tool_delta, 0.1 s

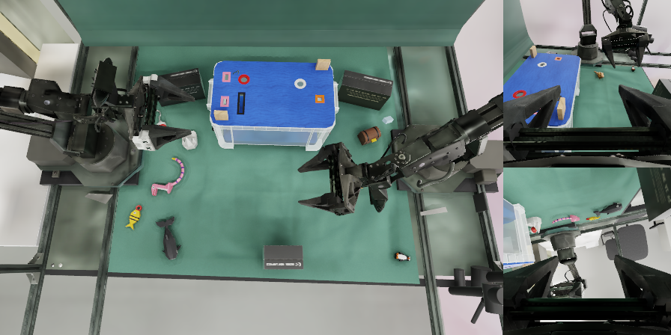R 108 683 171, -82 57 -6, -7 -20 -98, 74. L -147 584 302, 100 7 -1, 0 -8 -100, 74. Camera 873, -1 95 30, 100 1 0

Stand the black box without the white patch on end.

R481466498501494501501 L500500500500500500500
